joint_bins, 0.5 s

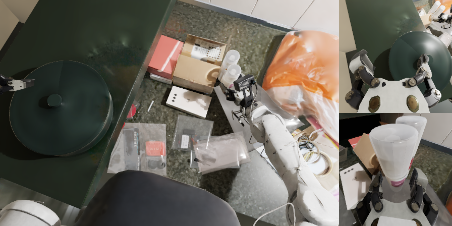R joints -18 -57 -9 -53 -17 -17 -19, 641 -123 98, 70 68 -22, 69 -72 0, 77. L joints 114 -31 -162 -116 -8 -17 -80, 352 457 417, 75 -30 -58, -35 -94 3, 120. Camera 184 -8 987, 27 8 -96, 29 -96 0

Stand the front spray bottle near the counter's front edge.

128 128 128 128 128 128 128 78 128 128 128 128 128 128 128 255
